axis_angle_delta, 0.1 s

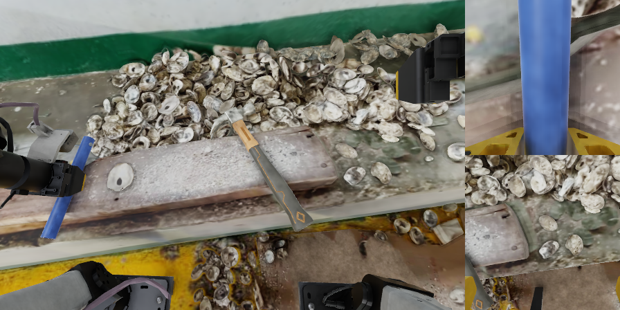R 273 -270 303, 45 1 -89, 3 -100 0, 94. L 216 359 65, 23 -2 -97, -6 -100 1, 25. Camera 50 -7 545, 44 3 -90, 3 -100 -2

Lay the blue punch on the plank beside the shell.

right position: 0.0 0.0 0.0
left gripper: 2.2
